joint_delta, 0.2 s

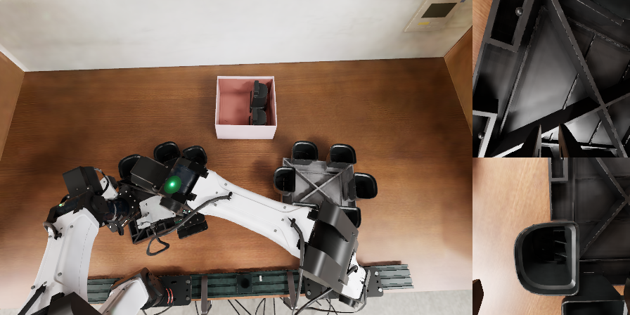R joints 62 121 107 -69 -6 -45, 186 151 142, -5 15 -99, 95 32 1, 95. L joints 24 74 37 -43 14 -21, 219 299 72, 26 -15 -95, 65 -71 29, 13. Camera 66 22 794, 37 -1 -93, -4 -100 -1

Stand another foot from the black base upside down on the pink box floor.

R501507490506490482501 L500500500500500500499
